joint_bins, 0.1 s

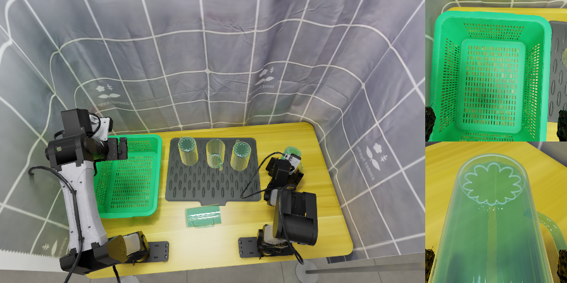R joints -14 86 16 37 18 12, 311 -365 39, 69 -50 -53, -58 -81 1, 94. L joints 13 78 98 -83 6 10, 280 282 301, 46 1 -89, 2 -100 0, 94. Camera -92 -31 992, 49 -2 -87, -4 -100 0

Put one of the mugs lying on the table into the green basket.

128 128 129 126 128 129 146 128 128 128 128 128 128 255
